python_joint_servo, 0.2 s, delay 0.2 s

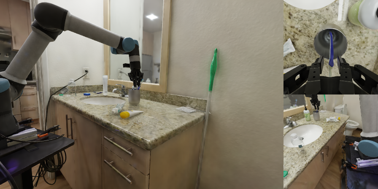R joints -232 -59 74 -108 -99 248, 516 -501 146, -9 -15 -99, 86 -51 0, 30. Camera -440 -732 230, 97 20 -15, 21 -98 3
arm.servo_j([-4.043, -1.033, 1.286, -1.885, -1.734, 4.336])
arm.gripper.move(0.030)

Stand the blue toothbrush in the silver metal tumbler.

arm.servo_j([-4.022, -1.069, 1.181, -1.743, -1.735, 4.357])
